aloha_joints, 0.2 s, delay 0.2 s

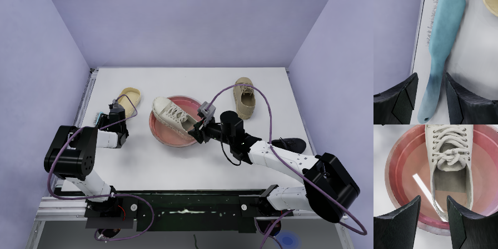R joints 39 77 36 22 -16 -1, 279 -16 145, 52 79 -31, 82 -57 -9, 35. L joints -3 99 33 26 -49 24, 336 420 38, 56 71 -42, 22 -62 -75, 38. Camera -111 12 849, 50 0 -86, 0 -100 0
[-0.056, 1.728, 0.572, 0.448, -0.848, 0.421, 0.44, 0.674, 1.351, 0.634, 0.387, -0.285, -0.010, 0.41]

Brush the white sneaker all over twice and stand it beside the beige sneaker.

[0.052, 1.608, 0.650, 0.125, -0.543, 0.230, 0.48, 0.674, 1.351, 0.634, 0.387, -0.285, -0.010, 0.40]
